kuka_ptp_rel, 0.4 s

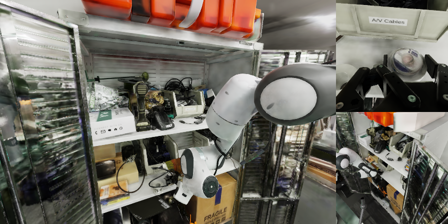R joints 19 52 -9 -98 -157 150 -9, 742 121 32, 87 -4 -49, -4 -100 1, 63. Camera 162 450 545, 86 -46 -21, -47 -88 0

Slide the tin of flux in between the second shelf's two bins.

PTP_REL {A1 -1.41, A2 -0.34, A3 -2.11, A4 -1.05, A5 2.15, A6 0.00, A7 0.89}
GRIP(23.2)
